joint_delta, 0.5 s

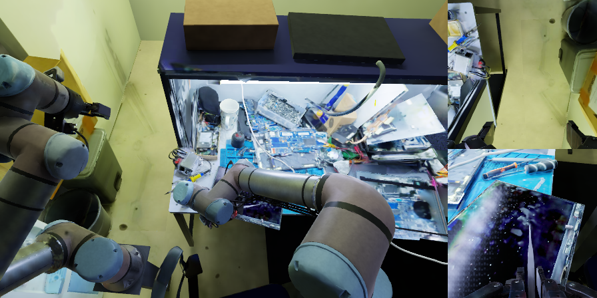R joints 145 -64 108 -107 -118 -43, 254 -13 28, 17 -59 -79, -96 -27 0, 18. L joints 73 -126 112 -102 -81 -16, 372 456 414, 46 2 -89, -2 100 1, 87. Camera -85 32 992, 54 3 -84, 8 -100 2

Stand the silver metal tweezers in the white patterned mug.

R501502500499500501501
